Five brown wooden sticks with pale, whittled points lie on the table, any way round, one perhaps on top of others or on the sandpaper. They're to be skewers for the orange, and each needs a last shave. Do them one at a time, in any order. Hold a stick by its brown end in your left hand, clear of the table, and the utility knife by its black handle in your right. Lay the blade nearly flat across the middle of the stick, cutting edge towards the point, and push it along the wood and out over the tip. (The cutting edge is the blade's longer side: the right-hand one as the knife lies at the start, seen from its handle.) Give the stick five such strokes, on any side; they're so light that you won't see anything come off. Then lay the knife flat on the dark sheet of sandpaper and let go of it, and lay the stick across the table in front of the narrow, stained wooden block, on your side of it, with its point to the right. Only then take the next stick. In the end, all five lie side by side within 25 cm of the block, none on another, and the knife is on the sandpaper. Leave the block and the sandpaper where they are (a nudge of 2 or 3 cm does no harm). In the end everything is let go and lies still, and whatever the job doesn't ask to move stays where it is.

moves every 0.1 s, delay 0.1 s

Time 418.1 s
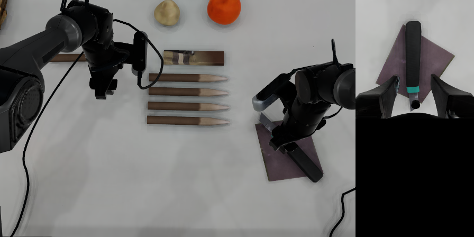C566 R554702323501600492421496439052 L453700360500600505503495600044

L468501522500500496500
L474500517500500497500
L473500516500499496500
L470501516499500496500
L467502519499500495500
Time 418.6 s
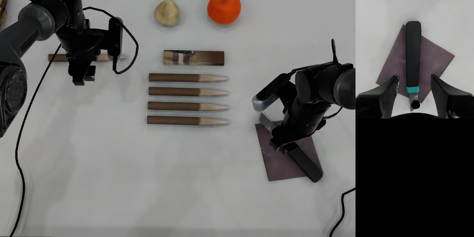C566 R554702323501600492421496439052 L442701369504600507502493600044

L474502514499500496500
L474502513499499496500
L475502514499500496500
L477501514499500496500
L479501511499500497500
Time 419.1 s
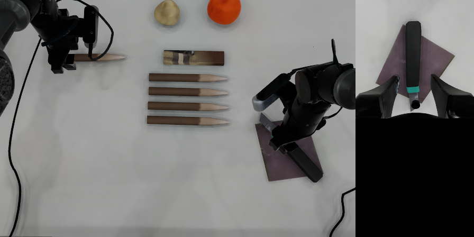C566 R554702323501600492421496439052 L431703377508599508500492600044

L483500508499500497500
L487500506499500497500
L491500504499500497500
L492499503
L493499503
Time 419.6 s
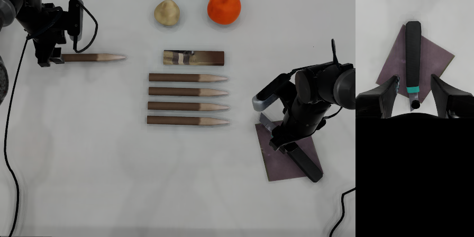C566 R554702323501600492421496439052 L424704380510599508499492600044

L493499503
L493499502
L493499502499500497500
L495499501499500497500
L498498499
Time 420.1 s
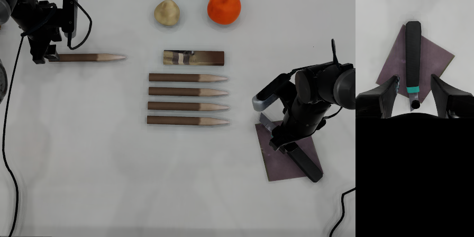C566 R554702323501600492421496439052 L421704382511599508499492600044

L500498498
L501498498
L501498498
L501498498
L501498498
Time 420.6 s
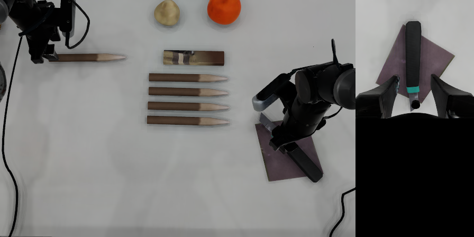C566 R554702323501600492421496439052 L421704382512599508499492600044

hold
hold
hold
hold
R500506502506501503500 L500509501500500501500
R500511503511502506500 L500518501
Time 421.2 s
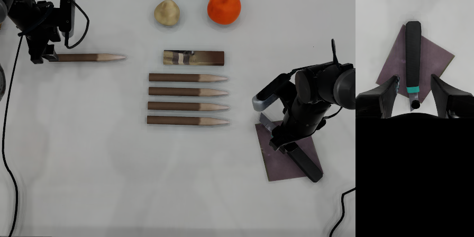C566 R554702323501600493421497438052 L422704382513599507499493600044

R500511503510502506500 L500518501
R500510503509501506500 L500519501
R501509504508502505500 L500518501
R501509503508502505500 L500518501
R501506502506502503500 L500515500
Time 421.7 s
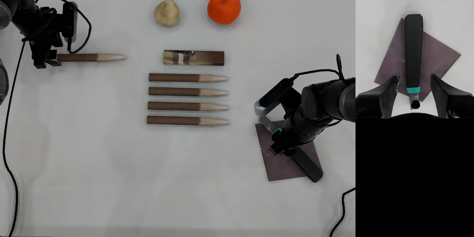C566 R554706324495600506421499439052 L422710382513599506499494600044

R502507501503501502500 L500510500
R502508500 L500506500
R503510499 L500504500
R503513497 L500504500
R504515496 L500504500
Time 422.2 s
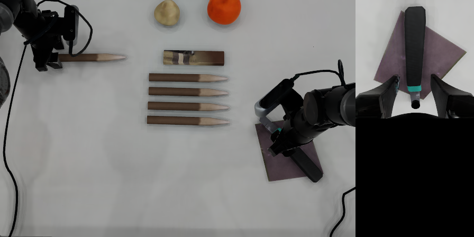C566 R553707325493599510421501438052 L422712381513599506499494600044

R504514496 L500503500
R504511496 L500502500
R504508496
R504507495
R504506495
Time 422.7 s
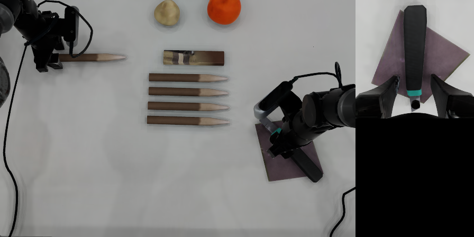C566 R553709325493599510421500439052 L422712381513599507499493600044

R503505496
R502503498
hold
hold
hold
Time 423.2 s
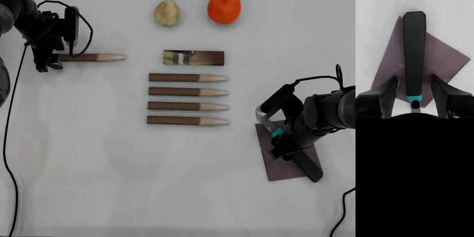C566 R554711324493599509420500439052 L421713381512599507499493600044

hold
R500500500500500500460 L501500500499500501460
R500500500500500500460 L501501500499500501460
R500500500500500500462 L500500501500500500472
R500500500500500500475 L500499502500500500484
R500500500500500500475 L500499501500500500484
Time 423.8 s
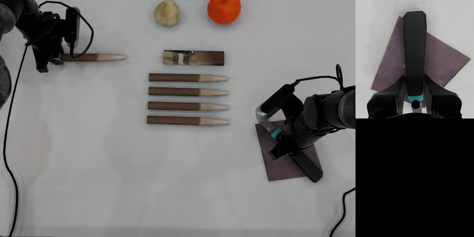C566 R554711324493599509420500439026 L422713382512599507500493600017

R500500500500500500475 L500499501500500500484
R500494500 L501487499
R500489500 L502474498500499499490
R499482500 L513468491498495496490
R498476500501500501490 L523465485497492492490
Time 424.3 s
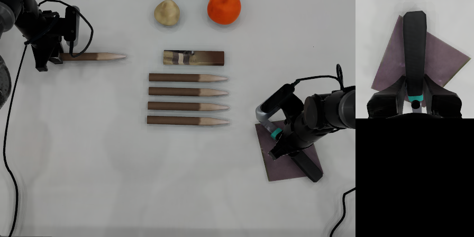C566 R554709324492599509420500439026 L422709381512599506499494600017

R497474500 L530469480495490490490
R492473501502497503490 L535476476493489488490
R487472500502495505490 L537480474492488488490
R484473500503493506490 L535482475492489488490
R481474500503492507490 L536482475492489488490
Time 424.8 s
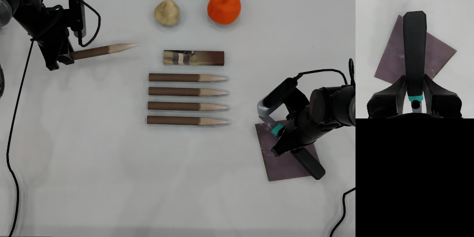C566 R552701324488599510422497437026 L434700372524597500484504599017

R479476500504492508490 L537482474492488488490
R479478499504492507490 L535484475492489489490
R478479499504492507490 L536484475492489489490
R478481497504492508490 L537484475491488488490
R479482497504492507490 L535485477491489489490
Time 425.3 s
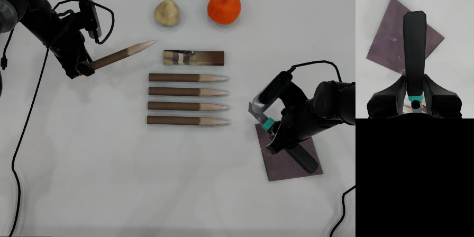C566 R545694324478597514429494430026 L448695361538592493471519594017

R478483496504492508490 L535485477491489489490
R477483496504492508490 L536485475490489489490
R479484496504492507490 L534485476491489490490
R478483495504492507490 L535485476490489490490
R478483495505492508490 L536485476490489489490
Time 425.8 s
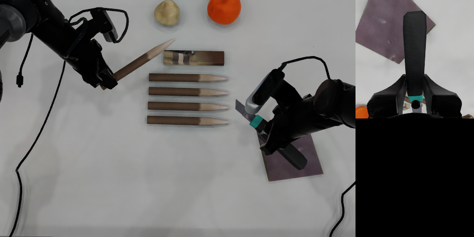C566 R539690324468593517436491424026 L462691351550585487462536585017

R478484495505492508490 L534487479491490490490
R478484496505492508490 L535487479490490490490
R477483496506492508490 L536486478489489490490
R478483496505492507490 L534486479490490491490
R477483496506492507490 L534486478489490491490
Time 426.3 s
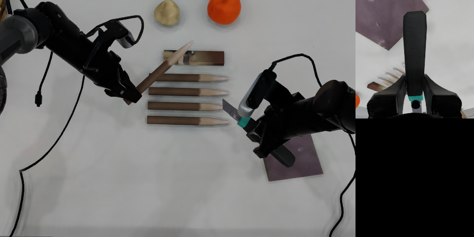C566 R532686323458589519443491418026 L476687340562576481457554572017

R477483496506492508490 L535486478488490491490
R478484496506492508490 L533487479489491491490
R479485497506493507490 L533487479489491491490
R480486497505494507490 L531487481489491492490
R482487497504495506490 L528488483490492493490
